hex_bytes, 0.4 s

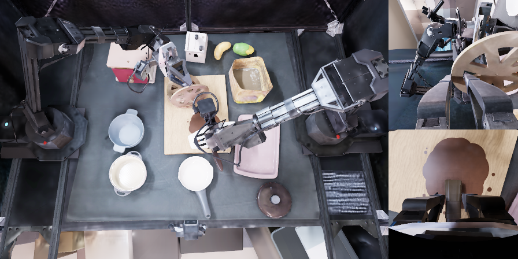R 43 830 254, -12 92 36, 95 0 31, 24. L -20 676 364, 53 -1 -85, 0 100 -1, 16. Camera 874, 0 95 32, 100 1 0

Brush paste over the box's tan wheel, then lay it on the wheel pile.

80080581C7F9800808FFF8057F47FB800800800FFF
